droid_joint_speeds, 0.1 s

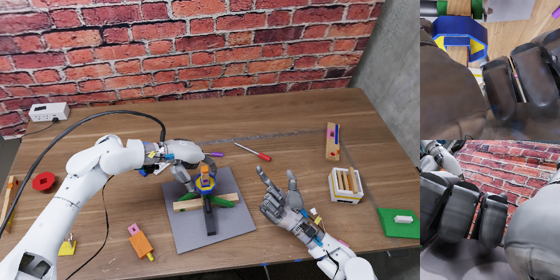R joints -77 -2 15 -100 69 -42 41, 443 -165 224, 24 36 90, -54 -72 43, 73, tips -68 -124 232, -66 -210 232, -26 -147 132, -5 -150 127, 11 -158 120. L joints 18 39 41 -81 20 -43 -38, 498 19 141, -18 -18 -97, 71 -70 -1, 60, tips -81 134 218, -80 206 218, -34 149 119, -14 153 120, 4 157 115. Camera 41 66 873, 64 -10 -76, -15 -99 0

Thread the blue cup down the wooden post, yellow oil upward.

[0.00, 0.00, 0.00, 0.00, 0.00, 0.00, 0.00, 0.19, 0.000, 0.000, 0.000, 0.000, 0.000, 0.000, 0.000, 0.000, 0.000, 0.000, 0.000, 0.000, 0.000, 0.000, 0.000, 0.00, -0.04, 0.02, 0.10, 0.06, -0.07, 0.07, 0.81, 0.000, 0.000, 0.000, 0.000, 0.000, 0.000, 0.000, 0.000, 0.000, 0.000, 0.000, 0.000, 0.000, 0.000, 0.000]
